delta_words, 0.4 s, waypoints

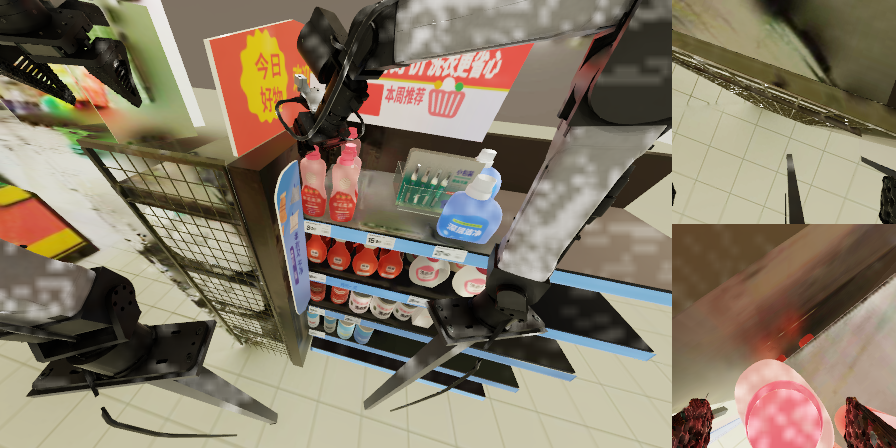R -48 166 469, -39 77 51, 78 -1 62, 61. L -372 64 360, -6 89 46, 99 1 11, 94. Camera 367, 4 65 76, 100 -6 0

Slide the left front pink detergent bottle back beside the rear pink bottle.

R up 4 away 1 tipaway 0 close 1 L right 0
